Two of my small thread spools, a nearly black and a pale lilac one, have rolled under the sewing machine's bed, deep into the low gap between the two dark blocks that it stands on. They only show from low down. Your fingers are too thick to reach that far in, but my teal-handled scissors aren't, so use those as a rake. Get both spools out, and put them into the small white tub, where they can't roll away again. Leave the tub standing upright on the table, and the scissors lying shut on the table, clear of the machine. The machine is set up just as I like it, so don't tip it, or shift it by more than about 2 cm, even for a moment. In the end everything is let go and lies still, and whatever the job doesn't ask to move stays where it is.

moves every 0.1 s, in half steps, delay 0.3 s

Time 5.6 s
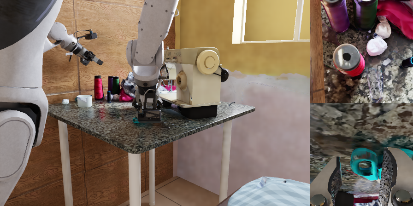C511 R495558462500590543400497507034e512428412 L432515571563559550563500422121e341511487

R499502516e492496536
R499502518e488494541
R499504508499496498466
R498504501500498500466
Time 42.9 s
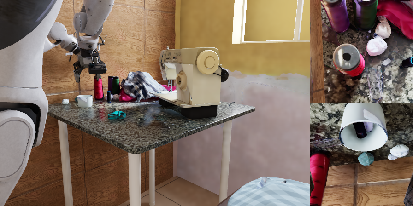C511 R427532524486596524411498455083e476420464 L432515571563559550563500422121e341511487

hold
hold
hold
hold
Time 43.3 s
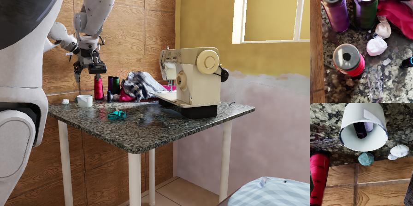C511 R427532524486596524411498455083e476420464 L432515571563559550563500422121e341511487

hold
hold
hold
hold
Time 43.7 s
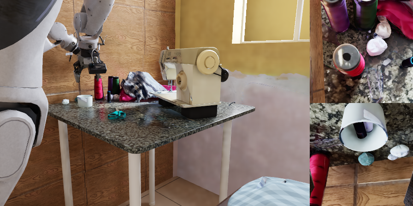C511 R427532524486596524411498455083e476420464 L432515571563559550563500422121e341511487

done
